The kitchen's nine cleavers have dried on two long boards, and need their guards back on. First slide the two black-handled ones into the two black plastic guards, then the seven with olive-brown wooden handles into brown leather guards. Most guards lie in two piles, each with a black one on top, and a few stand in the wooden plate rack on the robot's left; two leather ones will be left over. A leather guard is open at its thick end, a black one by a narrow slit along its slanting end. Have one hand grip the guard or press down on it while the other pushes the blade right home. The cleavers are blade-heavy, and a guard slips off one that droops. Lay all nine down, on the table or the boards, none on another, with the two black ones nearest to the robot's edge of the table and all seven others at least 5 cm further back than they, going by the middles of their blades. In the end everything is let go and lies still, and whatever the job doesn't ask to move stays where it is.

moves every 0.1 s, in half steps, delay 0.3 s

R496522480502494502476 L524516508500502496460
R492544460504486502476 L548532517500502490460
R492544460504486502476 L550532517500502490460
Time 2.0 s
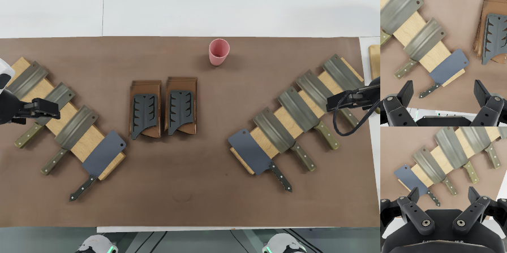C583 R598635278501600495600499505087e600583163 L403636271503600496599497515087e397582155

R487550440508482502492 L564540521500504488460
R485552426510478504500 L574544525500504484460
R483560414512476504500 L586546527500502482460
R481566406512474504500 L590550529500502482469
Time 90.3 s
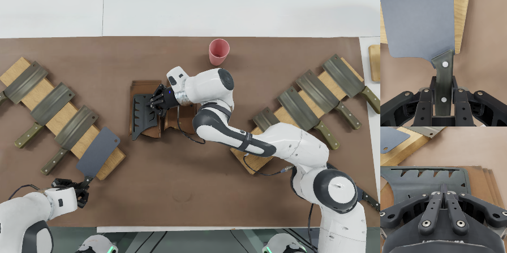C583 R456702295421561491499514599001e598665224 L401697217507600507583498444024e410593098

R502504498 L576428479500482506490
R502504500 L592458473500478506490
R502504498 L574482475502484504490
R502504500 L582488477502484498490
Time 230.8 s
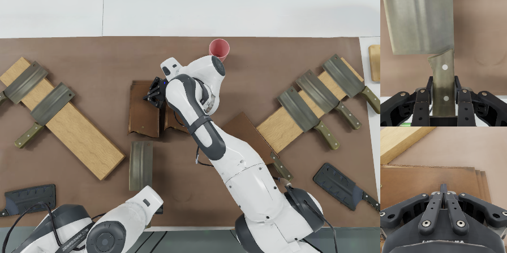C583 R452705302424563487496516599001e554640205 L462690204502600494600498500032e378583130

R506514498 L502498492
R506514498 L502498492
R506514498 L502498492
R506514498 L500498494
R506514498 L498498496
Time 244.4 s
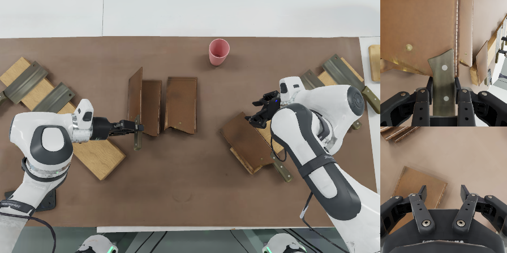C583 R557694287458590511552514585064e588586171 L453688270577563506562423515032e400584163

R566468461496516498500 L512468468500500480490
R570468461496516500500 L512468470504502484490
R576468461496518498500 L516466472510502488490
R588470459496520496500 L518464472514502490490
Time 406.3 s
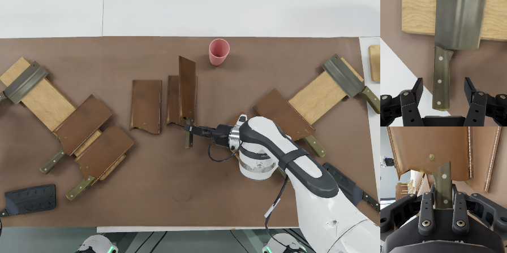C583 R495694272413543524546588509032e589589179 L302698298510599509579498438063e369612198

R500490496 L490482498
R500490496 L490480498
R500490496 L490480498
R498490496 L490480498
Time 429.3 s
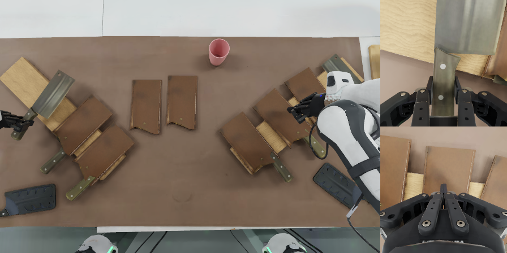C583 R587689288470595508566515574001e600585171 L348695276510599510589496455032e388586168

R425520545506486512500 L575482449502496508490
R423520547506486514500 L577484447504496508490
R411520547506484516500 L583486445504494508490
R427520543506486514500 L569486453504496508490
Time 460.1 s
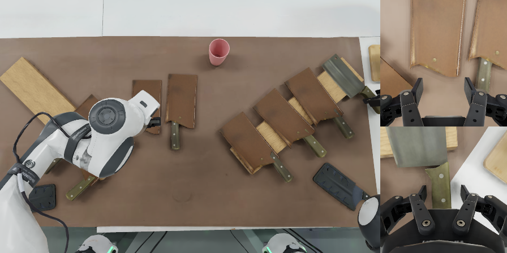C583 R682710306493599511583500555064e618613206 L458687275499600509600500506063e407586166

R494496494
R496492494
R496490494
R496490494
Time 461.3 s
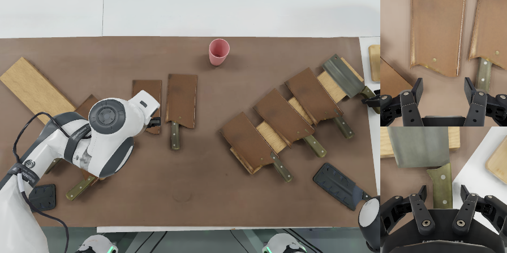C583 R681710306492599512583500556064e618612205 L458687275499600509600500506063e407586166

hold
hold
hold
hold
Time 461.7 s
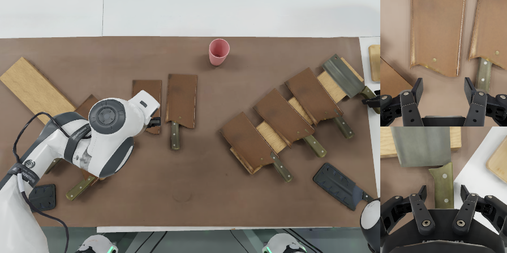C583 R681710306492599512583500556064e618611205 L458687275499600509600500506063e407586166

R502500502498500500460
R502500502498500500460
R502500502498500500460
R502500502498500500460
R502500502498500500466
R502500502498500500466
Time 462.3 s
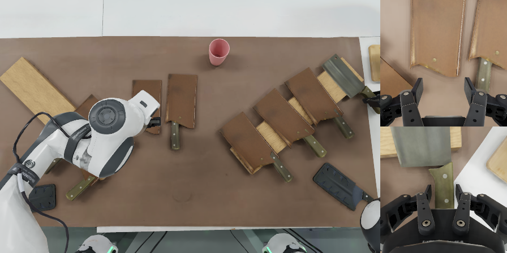C583 R681710306492599512583500556034e618611205 L458687275499600509600500506063e407586166

R502500502498500500466
hold
hold
hold
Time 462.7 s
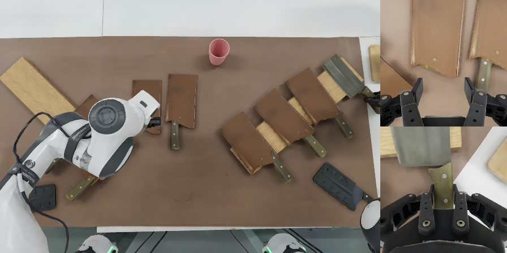C583 R681710306492599512583500556034e618611205 L458687275499600509600500506063e407586166

R504500504
R504500504
R504500504
R504500502
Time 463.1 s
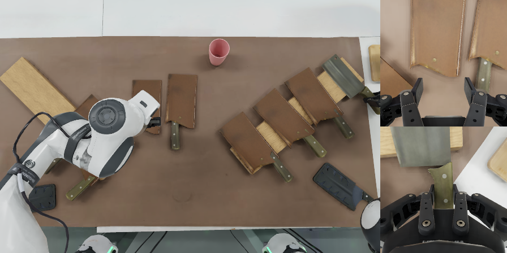C583 R681710305491599511583501556034e618611205 L458687275499600509600500506063e407586166

hold
hold
hold
R502486500
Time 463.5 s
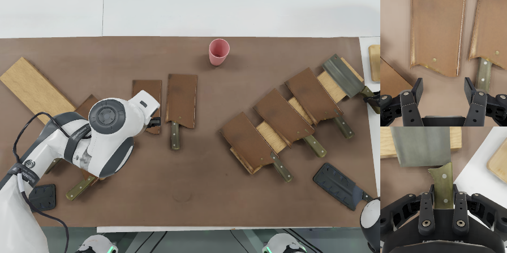C583 R681710306491599511583501556034e618612205 L458687275499600509600500506063e407586166

R502472500
R502456500
R502444498
R500444496
R498446492
R496460490
R494470490
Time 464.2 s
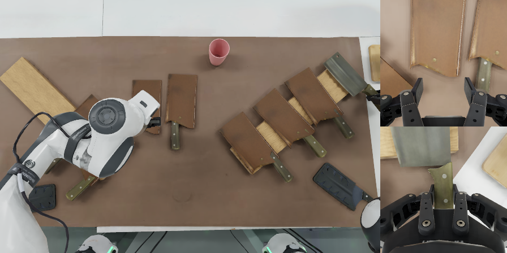C583 R682705307492599511582500557034e619611205 L458687275499600509600500506063e407586166

R494478488
R494482488
R494484488
R494484488
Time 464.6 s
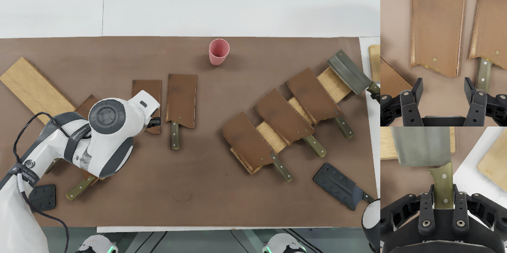C583 R682702307492599511582500557034e619611204 L458687275499600509600500506063e407586166

R494484488
R494484488
R494484488
R492484488
R492488490
R492494490
R492500492
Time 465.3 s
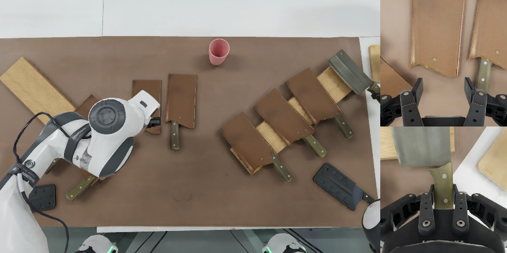C583 R682701307492599511583500556034e619611204 L458687275499600509600500506063e407586166

R494502492
R494502494
R494502494
R494502494
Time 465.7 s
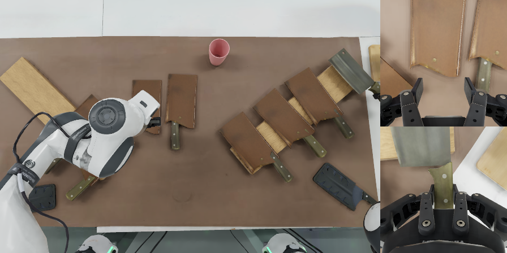C583 R682700307492599511583500556034e618610203 L458687275499600509600500506063e407586166

R494502494
R494502494
R494502494
R494500494
R494500496
R496498498
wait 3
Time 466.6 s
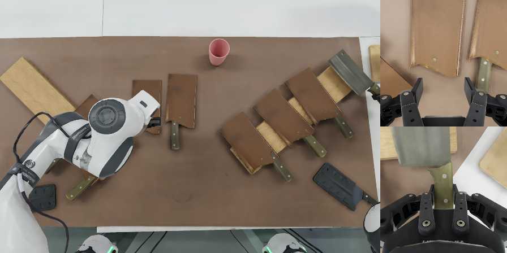C583 R681700306491599511583501556034e618609203 L458687275499600509600500506063e407586166

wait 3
R486490494 L496510526494502490460
R470478486500502498490 L495520550488504478460
R446468475500504500490 L491530570484506470460
R428462465500506500490 L487538582484506468460
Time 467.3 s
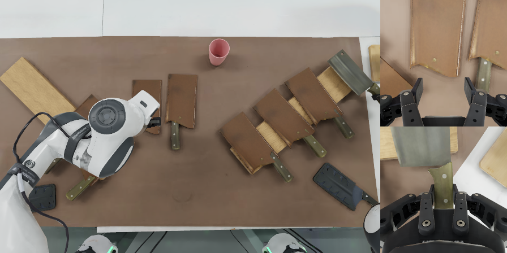C583 R681700306492599511583500556034e616607202 L458687275501600508600499505054e407587168

R417462457502506502490 L491540584484506470468
R411472451502508502490 L497536580484508470479
R409482447502508502490 L503532578486508468493
R409490447502508502490 L503528578486506468500
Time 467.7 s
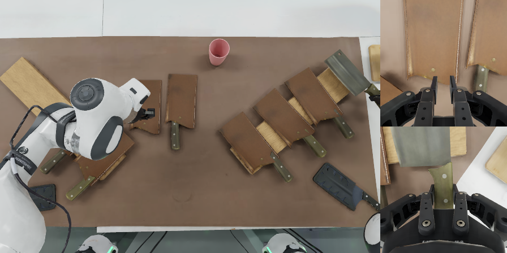C583 R673695303493599511584500554034e613603197 L455691284514599500599486503007e406590175

R433494459 L503520560490504476500
R436494461502506500490 L501518558490504478500
R436492461502506500490 L503516556490504476500
R427490459502508500490 L503516560490506472500
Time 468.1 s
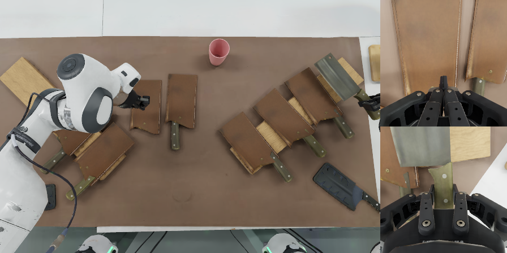C583 R658694295493599511587501550034e607594188 L454696294528596492596472501000e405597188

R442488471502506500490 L503514552492504478500
R438484469502506500490 L501518550492502478500
R438482467504508500490 L505518548492502478500
R430482465504508500490 L507518548494502478500
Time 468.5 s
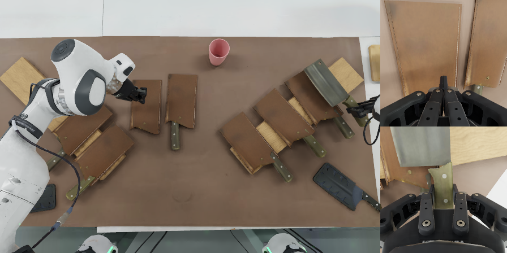C583 R647695289494599510588501547034e605589180 L453699301536592486593464500000e403604196

R444482473504506500490 L505514542496502482500
R440480471504506502490 L504518532498500486500
R438480471504508500490 L506518524498500488500
R430480467504508500490 L508520518498500490500
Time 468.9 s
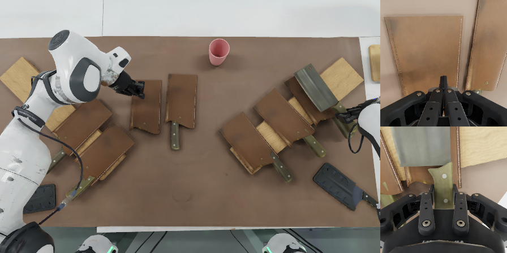C583 R638695284494599509589501545034e604586174 L452702305541589482591458500000e402610202

R444480477506506500490 L506514514498500490500
R440478477506506502490 L506514512500498490500
R438476475506508502490 L504516510500498492500
R430476471506508500490 L504520510500498492500
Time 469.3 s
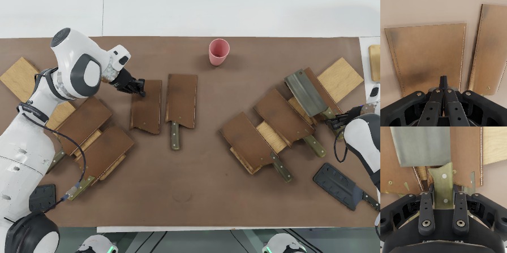C583 R627696279495600509591501542034e604584166 L453705307543588481590456500000e402614205

R444474481506506500490 L504516510502498492500
R440474481506506500490 L504518512502498492500
R438474479506508500490 L502520514504496494500
R430474475506510500490 L502522516504496494500
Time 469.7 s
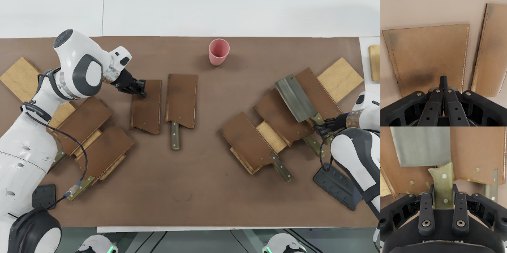C583 R617696273495600508592501539034e605582160 L453708307544588479589455500000e402615206

R446474483506508500490 L502518514504496494500
R444474481506508502490 L502518512504496494500
R442474481506508502490 L504518512504496494500
R432474477506510500490 L504520512504496494500
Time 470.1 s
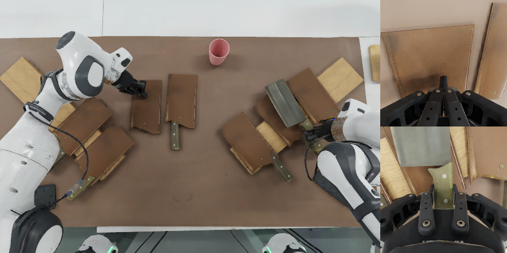C583 R606696268496600508593501536034e606581154 L453711307544587479589455500000e402616207

R446474485508508500490 L504520512504496494500
R442474485508508500490 L504520512504496494500
R440472483506508500490 L504520512504496494500
R430472477506510500490 L504520512504496494500
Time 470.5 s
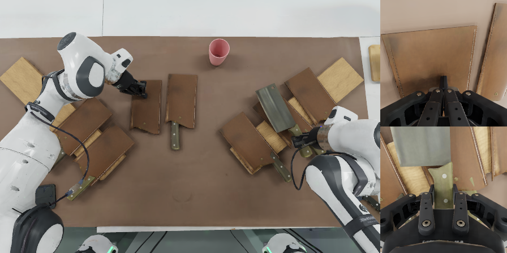C583 R595696262496600508595501533034e607580149 L453711307544587479589455500000e402617207

R446472487506508500490 L502520508
R444474485506508500490 L500520504
R440474483506508502490 L500518504
R430474479506510502490 L500518504
